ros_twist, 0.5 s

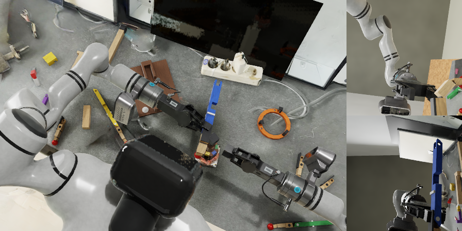R 253 -73 262, 0 100 -1, 0 -1 -100, 30. L 280 8 255, 0 -99 -12, -16 12 -98, 15. Camera 2 -65 1013, 32 19 -93, 51 -86 0

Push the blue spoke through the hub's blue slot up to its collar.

right_twist: {linear: {x: 0.000, y: -0.001, z: 0.001}, angular: {x: 0.00, y: 0.00, z: 0.00}}
right_gripper: {position: 0.029}
left_twist: {linear: {x: 0.009, y: -0.014, z: 0.011}, angular: {x: -0.21, y: -0.32, z: -0.03}}
left_gripper: {position: 0.000}
